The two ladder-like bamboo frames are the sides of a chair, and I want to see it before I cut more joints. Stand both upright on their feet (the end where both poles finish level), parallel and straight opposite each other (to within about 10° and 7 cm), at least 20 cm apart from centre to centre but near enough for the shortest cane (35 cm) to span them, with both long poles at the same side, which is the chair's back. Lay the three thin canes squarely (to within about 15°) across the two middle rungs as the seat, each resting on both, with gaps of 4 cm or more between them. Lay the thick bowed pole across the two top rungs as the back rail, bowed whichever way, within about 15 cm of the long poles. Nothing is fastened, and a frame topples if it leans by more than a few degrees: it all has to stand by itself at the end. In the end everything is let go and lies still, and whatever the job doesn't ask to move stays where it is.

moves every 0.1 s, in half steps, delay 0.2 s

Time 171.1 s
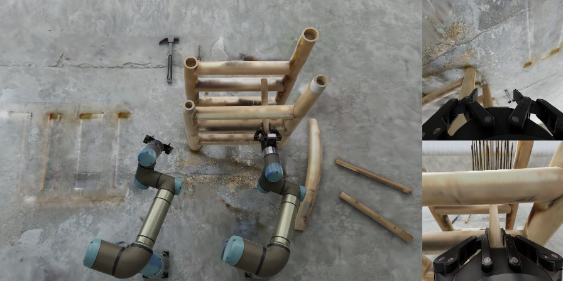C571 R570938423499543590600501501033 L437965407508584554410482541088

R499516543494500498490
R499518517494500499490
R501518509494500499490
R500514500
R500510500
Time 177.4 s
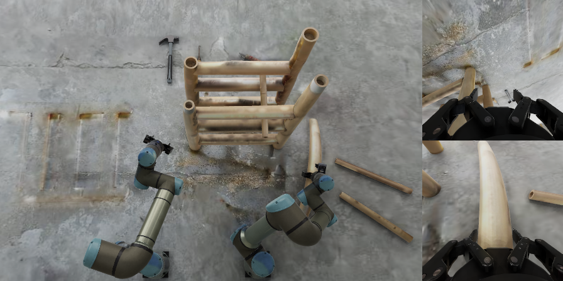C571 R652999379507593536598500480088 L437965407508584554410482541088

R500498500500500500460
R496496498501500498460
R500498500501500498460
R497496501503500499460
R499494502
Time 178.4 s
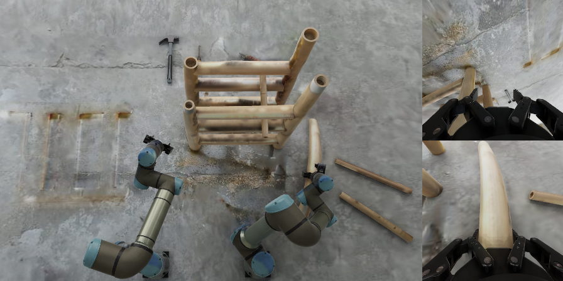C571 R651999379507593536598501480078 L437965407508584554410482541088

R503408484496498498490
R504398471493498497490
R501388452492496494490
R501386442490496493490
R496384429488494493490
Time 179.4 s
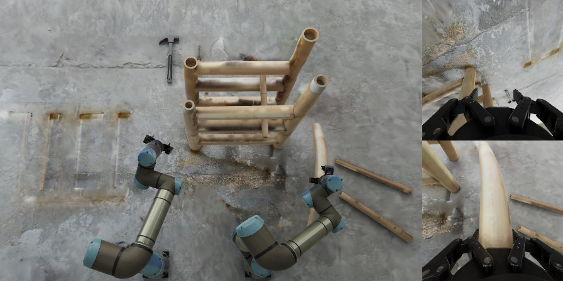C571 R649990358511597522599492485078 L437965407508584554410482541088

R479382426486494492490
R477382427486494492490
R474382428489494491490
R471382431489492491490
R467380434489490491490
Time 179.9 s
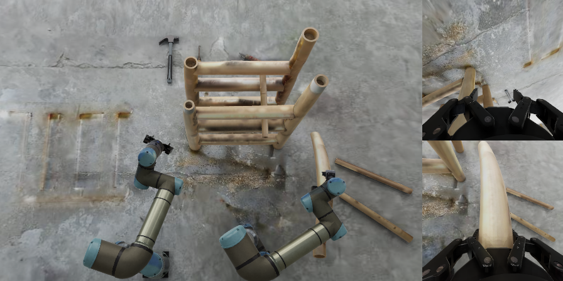C571 R644963341516598512599485491078 L437965407508584554410482541088

R466378436491488492490
R463378439492486492490
R461378442492486492490
R458378452494484493490
R455376457497482492490
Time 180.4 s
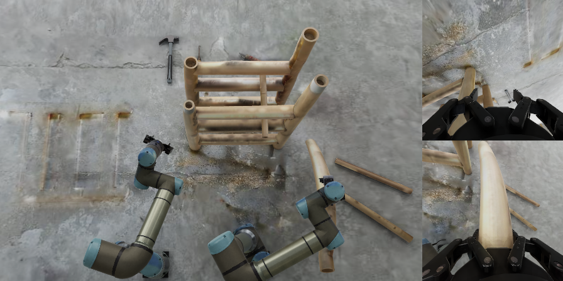C571 R636936326521598505598479502078 L437965407508584554410482541088

R448376469501478494490
R442376478502476494490
R434380496506474496490
R432384506509472495490
R424392526511472494490
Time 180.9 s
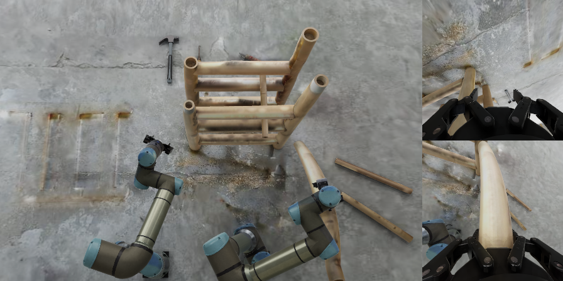C571 R624908318524597508595475518078 L437965407508584554410482541088

R422396536513472495490
R416408555514474497490
R414414564516476498490
R413428578517480496490
R413432582519482495490
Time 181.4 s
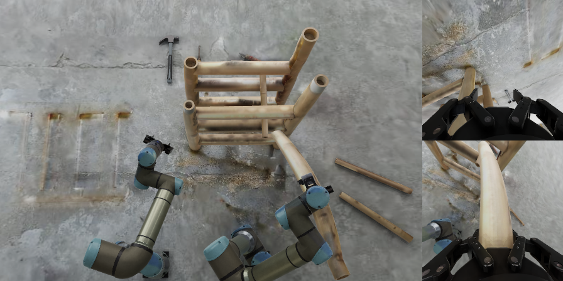C571 R606884325524594522588469535078 L437965407508584554410482541088

R415442592518486494490
R417448597519488495490
R423458609518492494490
R426464612518494493490
R435474618517498492490
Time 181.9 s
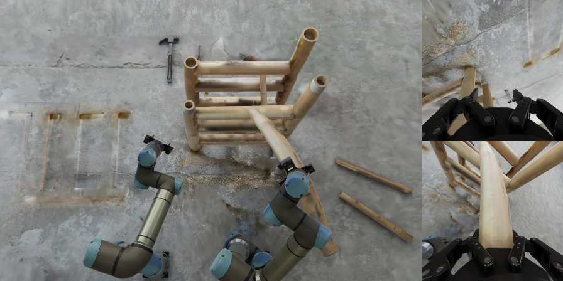C571 R586871346524589538582461541078 L437965407508584554410482541088

R438480619519500491490
R450490627517504490490
R456496629517506490490
R470506633514512488490
R479512632514514488490
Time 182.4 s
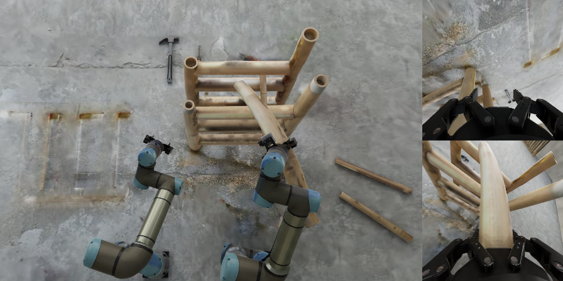C571 R572866374530582550579450535078 L437965407508584554410482541088

R491520633512516488490
R500526633512516488490
R512534629510520487490
R520540628511522485490
R530544624509522484490
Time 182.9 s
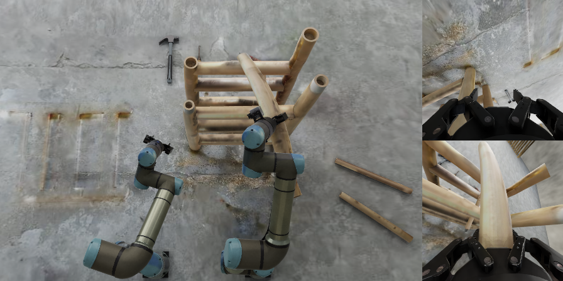C571 R569871404543573552577440521078 L437965407508584554410482541088

R535546623508522486490
R540548615505524487490
R539548608505524487490
R535540587505520487490
R530532572505516489490
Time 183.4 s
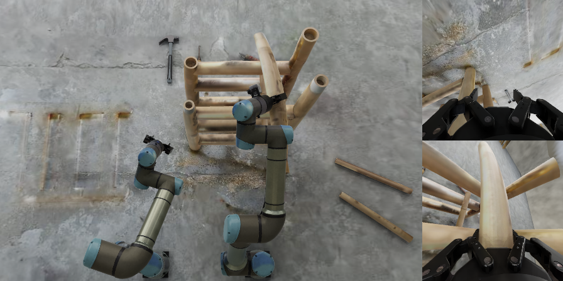C571 R577883432560565547572431504078 L437965407508584554410482541088

R520520545503510493490
R513512530502506496490
R506504511
R505498504
R503496499
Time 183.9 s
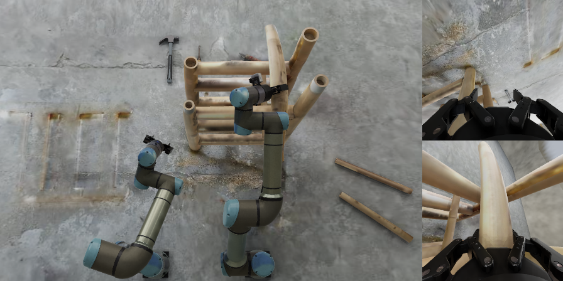C571 R582889445568560542567426496078 L437965407508584554410482541088

R503496499
R501496498
R501496498
R500496500
R500496500
R504498500
R506506501
R514512502
R518514503
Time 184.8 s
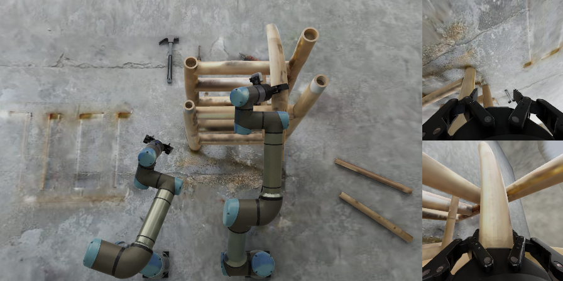C571 R582889445569560542567426495078 L437965407508584554410482541088

R522518505
R518518503498500499490
R513516501
R504512500
R503506499
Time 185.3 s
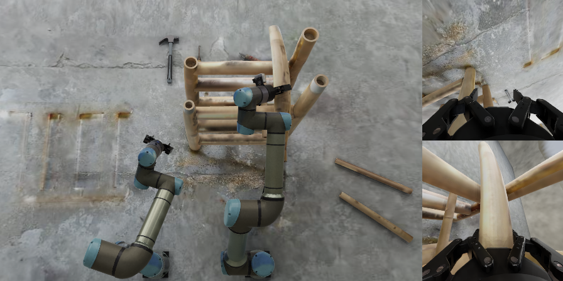C571 R586893446569560541567426496078 L437965407508584554410482541088

hold
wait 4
R500502500
hold
R500504500
R500506500
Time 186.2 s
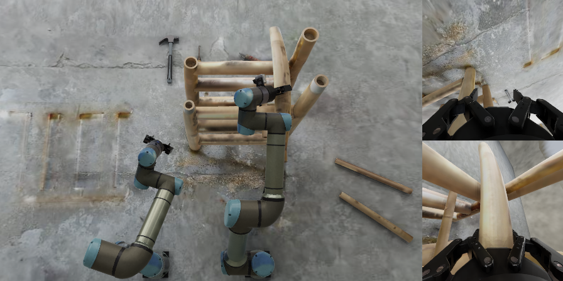C571 R587895446569560541567426496078 L437965407508584554410482541088

R500506500
R500500500
hold
hold
hold
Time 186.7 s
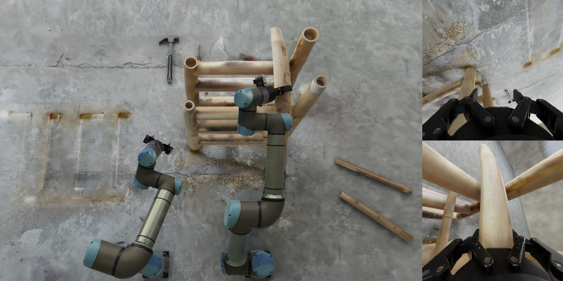C571 R587894446569560541567426496078 L437965407508584554410482541088

hold
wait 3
R500500500500500500514
R500500500500500500511
R500500500500500500511
R500500500500500500508
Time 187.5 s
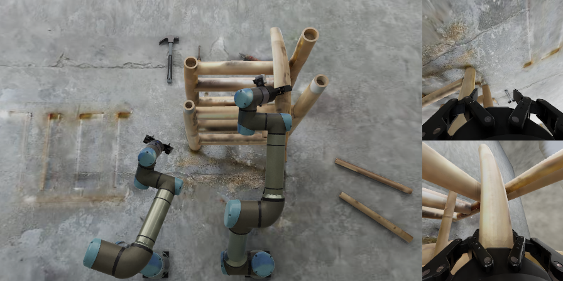C571 R587895446569560541567426496078 L437965407508584554410482541088

R493498495
R488492493
R471478481
R458464476
R437454458506502502500
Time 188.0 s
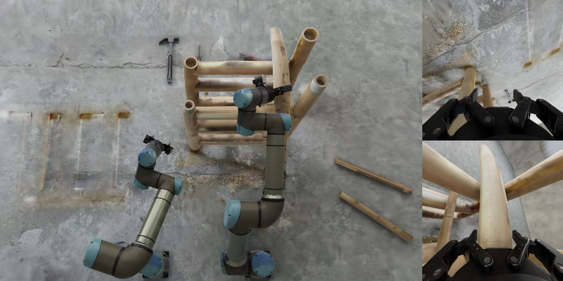C571 R586894445569560541567426496088 L437965407508584554410482541088

R426450449509506504500
R417462430523514512500
R414474420533520519500
R413498402552530531500
R416514397561536535500
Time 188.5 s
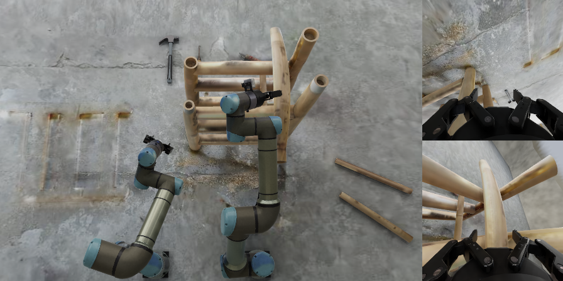C571 R570885434568559543570430485088 L437965407508584554410482541088

R424538392570542540500
R432546393570542539500
R450568398570542539500
R463580402570540534500
R489602413567540531500
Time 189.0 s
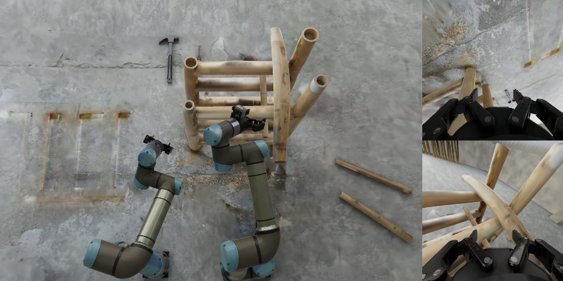C571 R553891411566554552572471437088 L437965407508584554410482541088

R504614419566540528500
R531624433558538522500
R544628438553536518500
R565628449542534514500
R575628456537532509500
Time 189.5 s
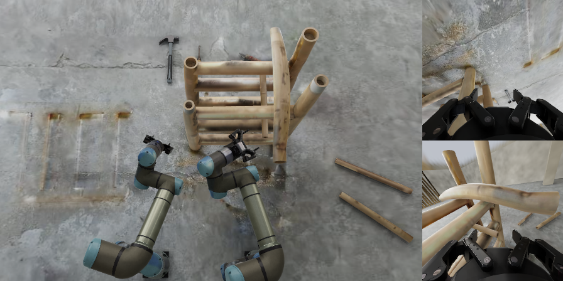C571 R553916392573541555549525416088 L437965407508584554410482541088

R589620464530530506500
R594620468524530506500
R605612473517530505500
R610608475516530504500
R620600479509530504500
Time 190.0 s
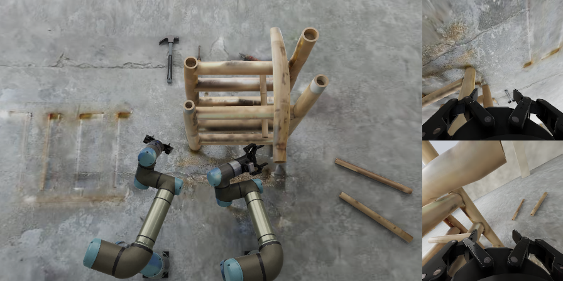C571 R572944383583533545525551417088 L437965407508584554410482541088

R623596483506528507500
R628586489501526509500
R634580492498526510500
R640570499493524512500
R643564502491524516500
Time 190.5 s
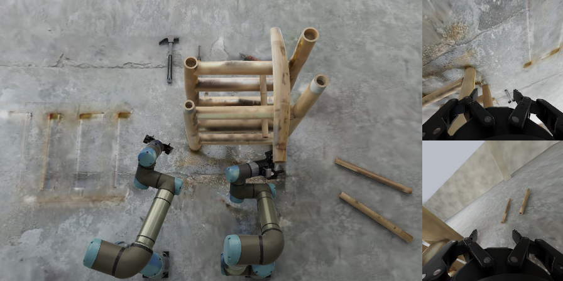C571 R600965379590535527503556417088 L437965407508584554410482541088

R643554511488520519500
R644552513485520520500
R646546519484516523500
R647542521482514527500
R648538526481510529500
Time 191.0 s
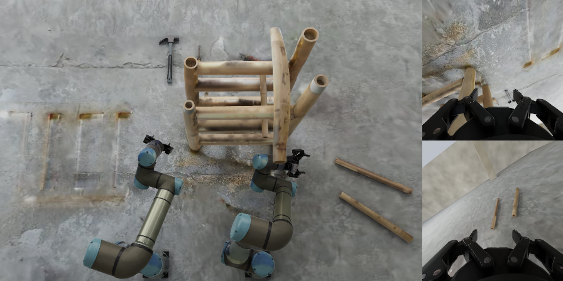C571 R633979381587548508481547414088 L437965407508584554410482541088

R646538529479508530500
R645536531480508531500
R645534533480506533500
R645536533480504533500
R645536533477502534500
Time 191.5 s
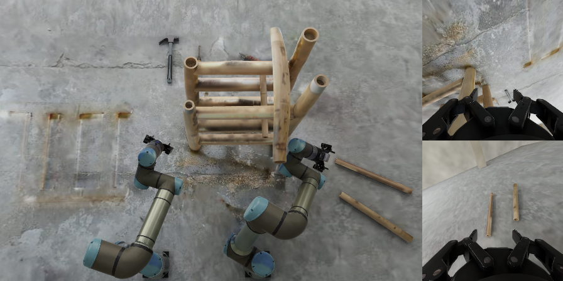C571 R667987387573567492465527410088 L437965407508584554410482541088

R634546527477502527500
R623556522480502522500
R598580509482502506500
R584594501484502496500
R557598489487500486500
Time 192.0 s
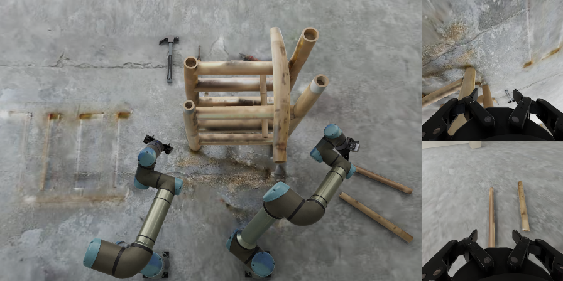C571 R698997394558579478460504409088 L437965407508584554410482541088

R543590486490500483500
R523566488493500486500
R515548491495500491500
R505522498
R501512498
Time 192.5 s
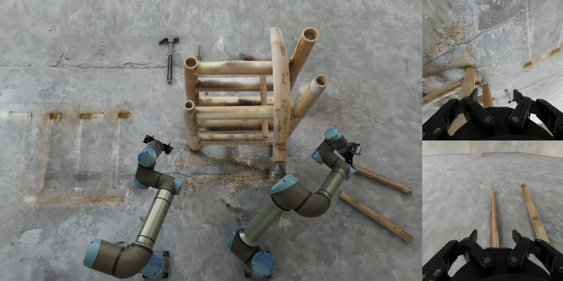C571 R710999392565570471459501409088 L437965407508584554410482541088

R498504499
hold
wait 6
R506510496497500497478
R513520495496500494478
R532542485493500486478
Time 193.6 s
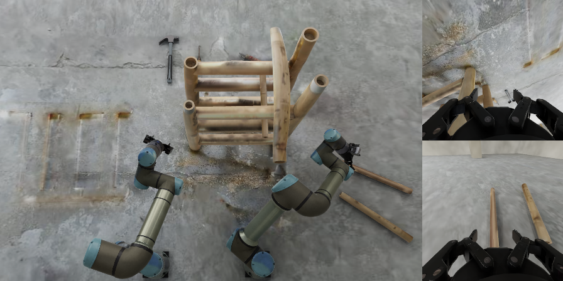C571 R711999391566569471459500409088 L437965407508584554410482541088

R548560479491500481493
R563572470489500476500
R567572470489500474500
R559556473492500479500
R549544477494500484500
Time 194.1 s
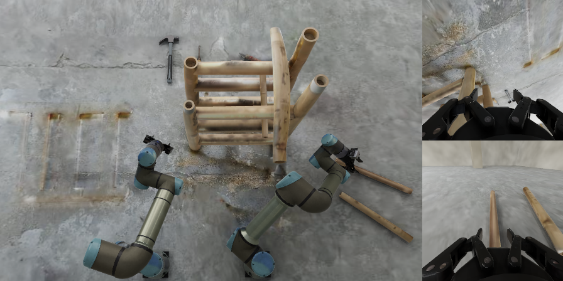C571 R720999387574558467460500409065 L437965407508584554410482541088

R532522485495500491500
R521514492498500495500
R508502497
R503502497
R503498499
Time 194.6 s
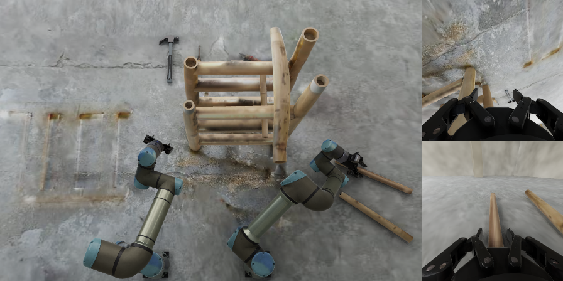C571 R728999384580549465460500409065 L437965407508584554410482541088

hold
R502498501500500500460
R500498500501500498460
R500498500501500498460
R500500500500500500460
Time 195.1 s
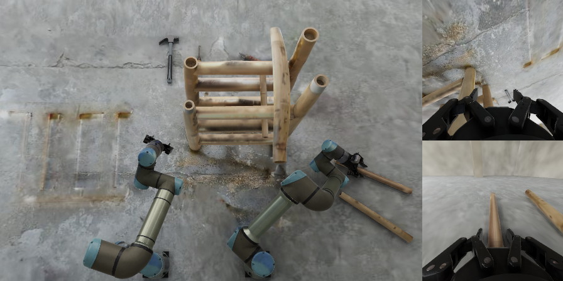C571 R729999383580549465460500409057 L437965407508584554410482541088

R500502500499500502467
R500502500500500500468
R500502500500500500468
hold
R500494500
